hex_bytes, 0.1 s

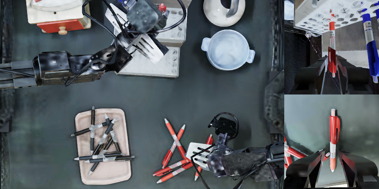R 189 835 -173, -7 99 -14, 94 2 -34, 26. L 49 622 203, 62 43 65, -71 -3 70, 11. Camera 852, 1 100 2, 100 -1 0

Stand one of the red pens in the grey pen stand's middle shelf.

8058038038008008008EA800800800800800800FFF
